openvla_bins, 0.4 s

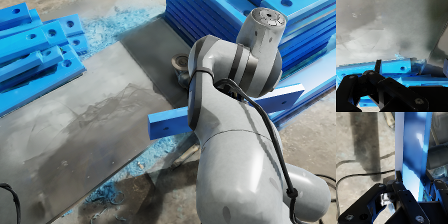R 182 -26 875, -5 48 88, -26 -86 45, 34. L -460 138 598, -23 17 96, -87 40 -28, 88. Camera 937, 0 -56 -83

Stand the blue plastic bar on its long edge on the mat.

82 129 126 118 132 125 1 128 128 128 128 128 128 255
